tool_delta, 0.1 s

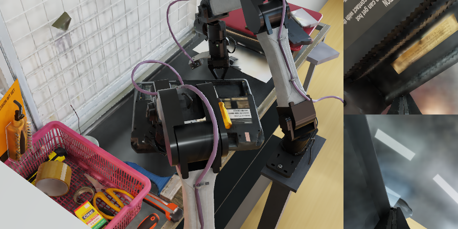R 152 860 954, 11 94 -33, 12 31 94, 0. L -26 850 654, -7 97 25, 75 21 -62, 0. Camera 875, -1 73 68, 100 1 0

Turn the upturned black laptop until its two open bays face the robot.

R472466505509508496500 L522455505502515504500
